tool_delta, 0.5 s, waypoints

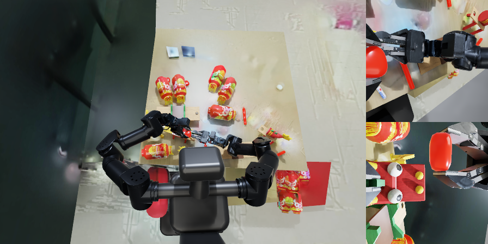R 49 1190 321, -94 8 32, 33 0 95, 10. L 19 1086 293, 63 74 -23, -30 -5 -95, 44. Camera 1326, -1 95 32, 100 1 0

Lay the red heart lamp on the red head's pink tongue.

R500500500500500500490 L438462392502500506456
